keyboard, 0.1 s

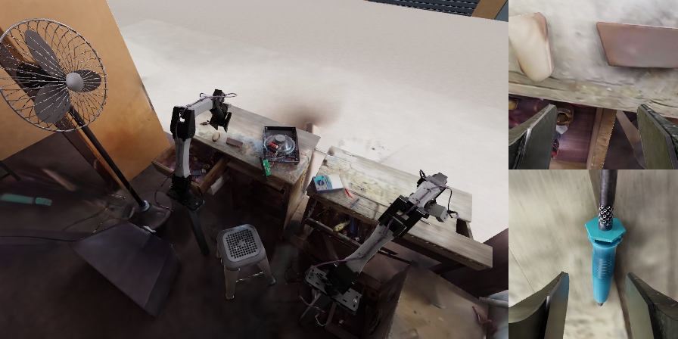R 753 940 614, 31 95 8, -66 27 -70, 43. L -198 857 1130, 18 89 43, 93 -1 -37, 61. Camera 982, 0 74 68, 100 0 0

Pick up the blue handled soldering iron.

R> f7 x1
